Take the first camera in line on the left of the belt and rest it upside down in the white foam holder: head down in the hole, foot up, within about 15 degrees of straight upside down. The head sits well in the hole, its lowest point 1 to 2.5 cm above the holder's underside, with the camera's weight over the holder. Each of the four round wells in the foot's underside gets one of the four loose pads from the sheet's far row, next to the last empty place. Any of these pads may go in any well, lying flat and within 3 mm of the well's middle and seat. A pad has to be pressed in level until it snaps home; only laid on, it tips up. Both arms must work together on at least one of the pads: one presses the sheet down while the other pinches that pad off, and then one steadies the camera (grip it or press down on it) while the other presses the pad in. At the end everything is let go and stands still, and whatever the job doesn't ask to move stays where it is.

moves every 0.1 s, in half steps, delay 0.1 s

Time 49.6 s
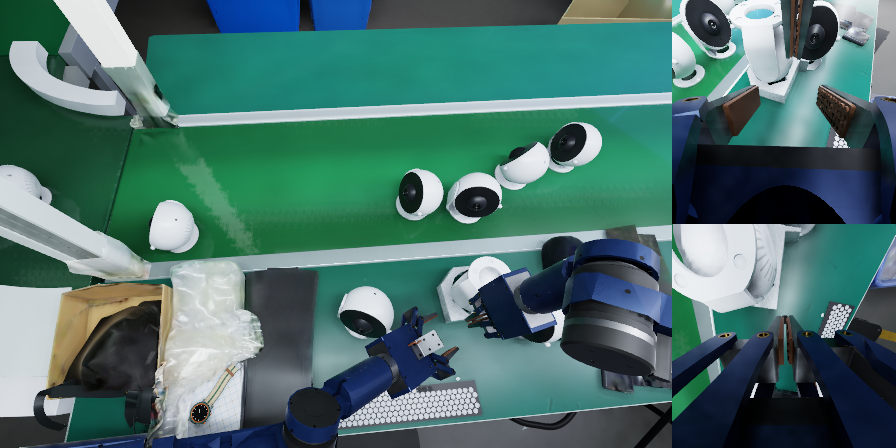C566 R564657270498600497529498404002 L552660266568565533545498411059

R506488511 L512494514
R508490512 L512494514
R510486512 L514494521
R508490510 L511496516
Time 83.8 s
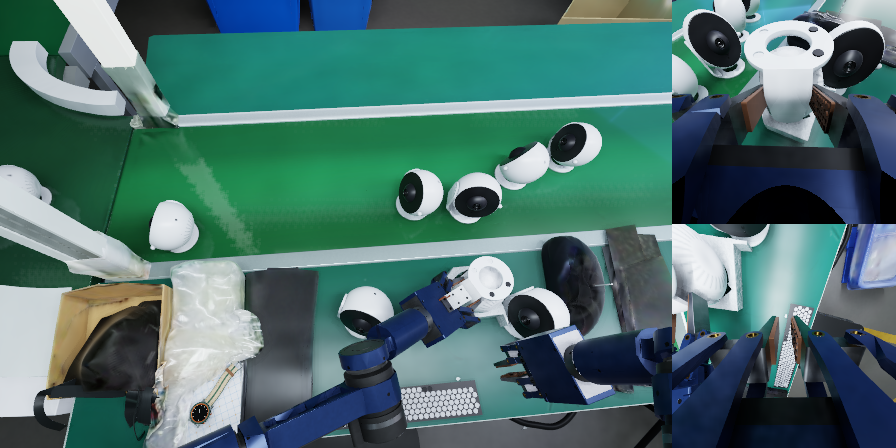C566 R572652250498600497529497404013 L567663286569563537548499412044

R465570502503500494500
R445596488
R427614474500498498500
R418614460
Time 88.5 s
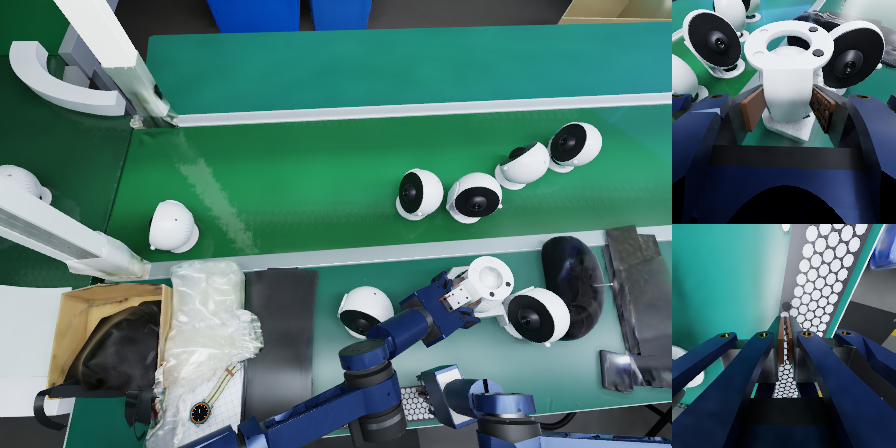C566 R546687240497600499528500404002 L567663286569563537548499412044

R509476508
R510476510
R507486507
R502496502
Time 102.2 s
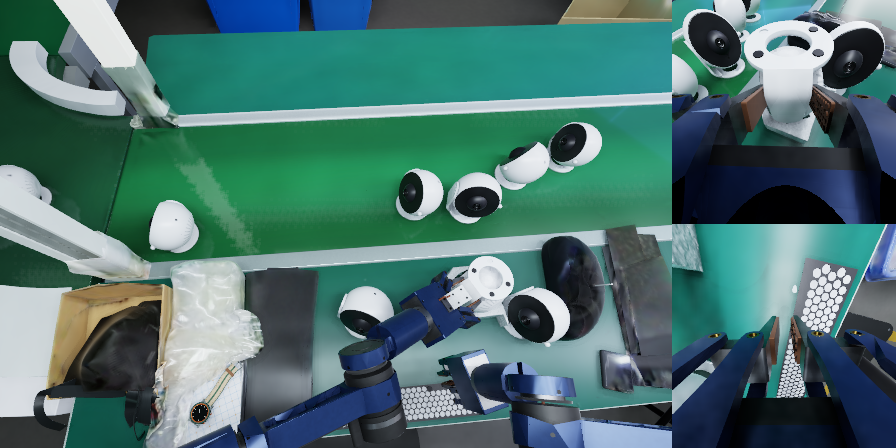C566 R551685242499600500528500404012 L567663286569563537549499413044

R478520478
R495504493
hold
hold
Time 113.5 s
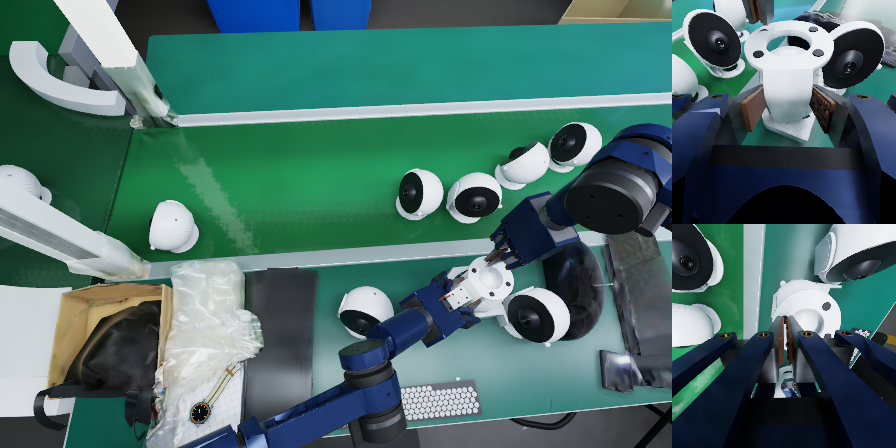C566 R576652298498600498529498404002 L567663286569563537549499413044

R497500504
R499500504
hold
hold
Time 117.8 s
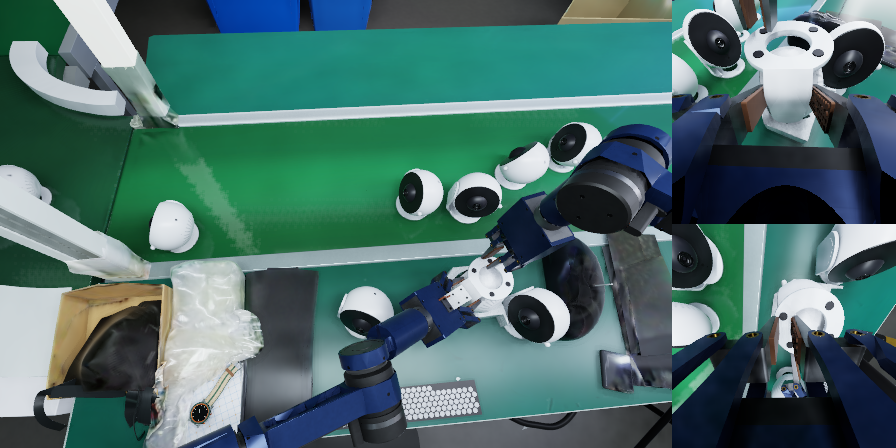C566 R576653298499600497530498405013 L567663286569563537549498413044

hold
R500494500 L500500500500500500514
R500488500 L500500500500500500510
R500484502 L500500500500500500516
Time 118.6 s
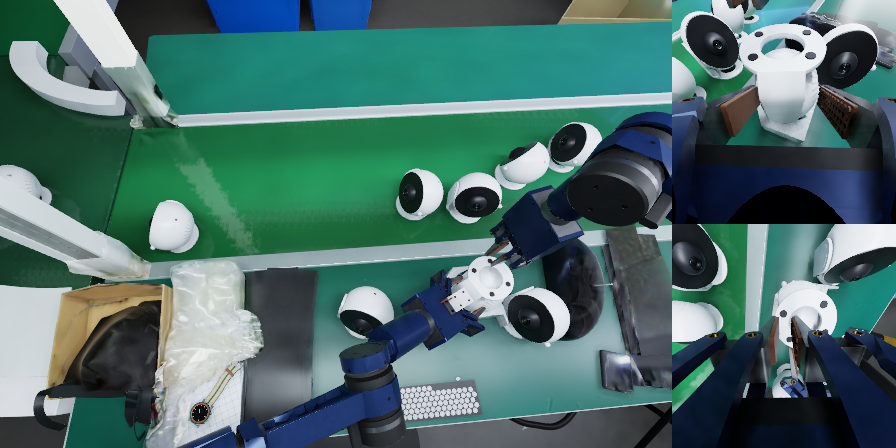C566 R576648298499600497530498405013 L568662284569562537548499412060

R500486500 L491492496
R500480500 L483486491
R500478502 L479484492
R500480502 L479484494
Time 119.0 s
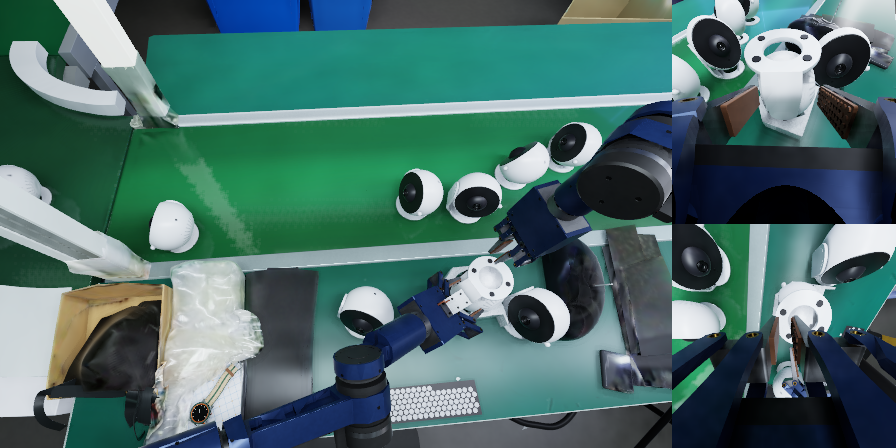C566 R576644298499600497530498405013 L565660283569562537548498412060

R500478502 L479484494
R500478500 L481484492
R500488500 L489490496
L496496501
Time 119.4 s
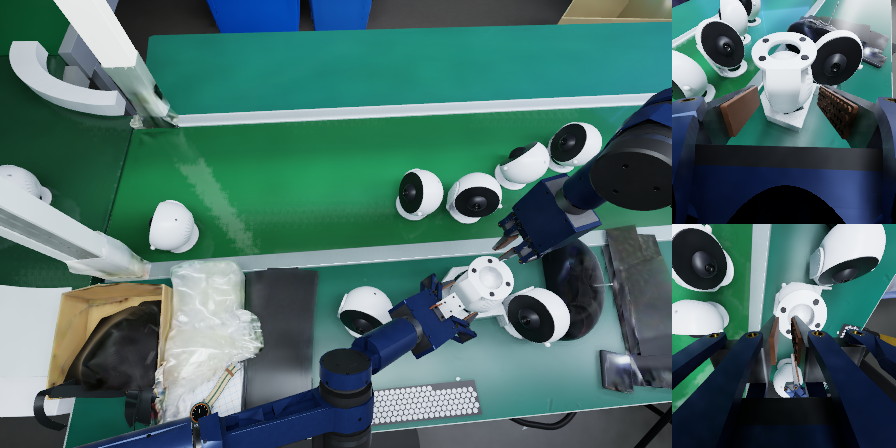C566 R576640298499600497530498405013 L561657281569562537548498412060

hold
hold
hold
hold
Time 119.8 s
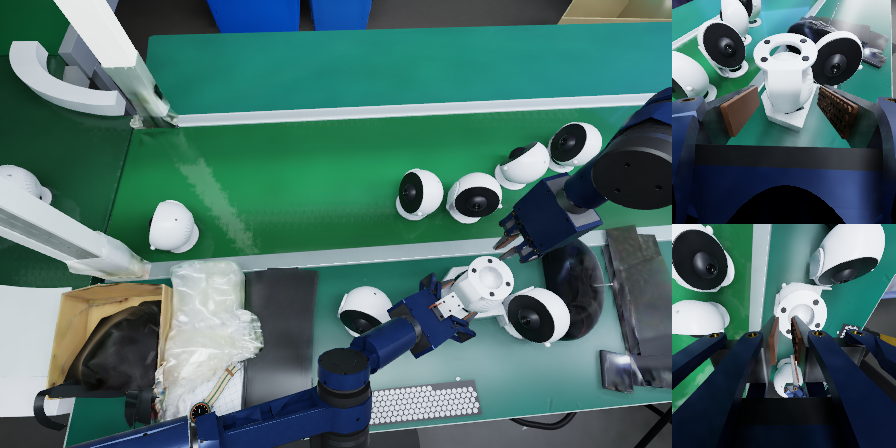C566 R576640298499600497530498405013 L561657281569562537548499412060

hold
hold
hold
hold
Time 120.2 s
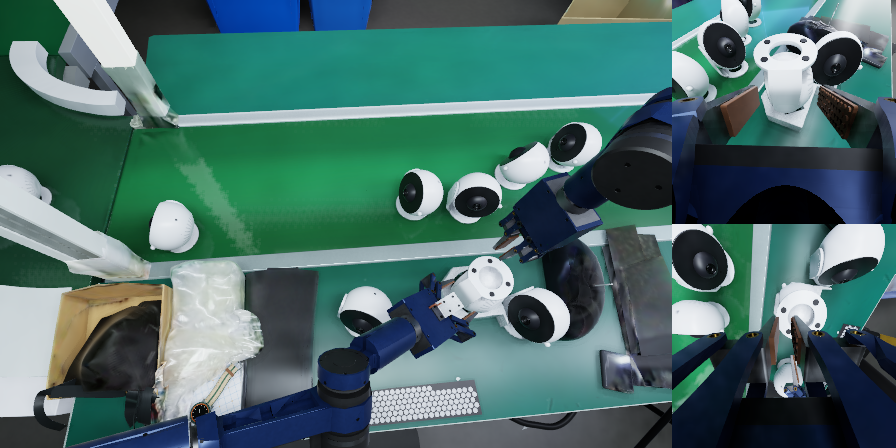C566 R576640298499600497530498405013 L561657281569562537548499412060

hold
hold
hold
hold
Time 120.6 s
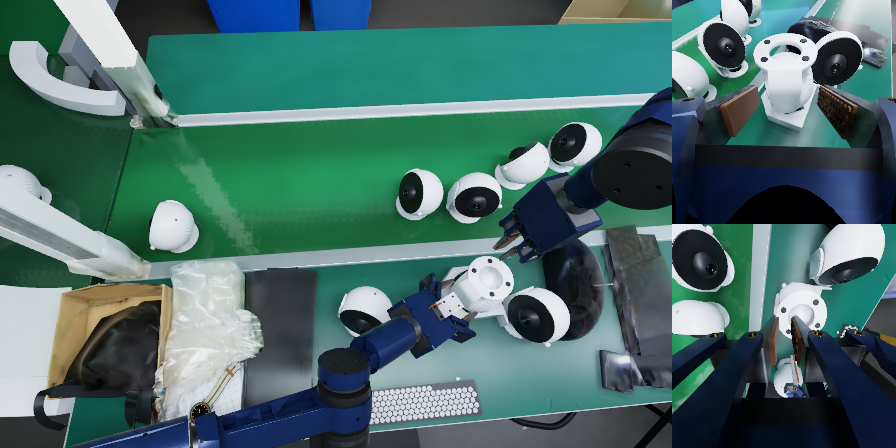C566 R576640298499600497530498405013 L561657281569562537548499412060

done
